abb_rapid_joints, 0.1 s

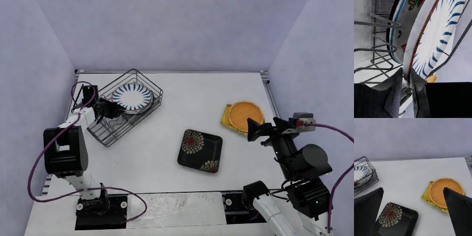R joints 17 21 56 -33 10 8, 186 -278 387, 99 12 3, 12 -98 -16, 92. L joints 4 98 61 -15 22 -67, 421 251 111, 60 -31 -74, 67 -31 68, 12. Camera -154 27 963, 52 -4 -85, -3 -100 2
T_ROB_R: MoveAbsJ [16.9,20.6,55.6,-32.6,10.3,8.2], vmax, fine, tool0;
T_ROB_R: g_MoveTo 92.0;
T_ROB_L: MoveAbsJ [4.3,98.4,61.4,-15.1,22.0,-66.9], vmax, fine, tool0;
T_ROB_L: g_MoveTo 11.7;

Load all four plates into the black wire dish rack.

T_ROB_L: MoveAbsJ [3.6,101.6,62.5,-11.1,20.9,-67.7], vmax, fine, tool0;
T_ROB_L: g_MoveTo 0.0;
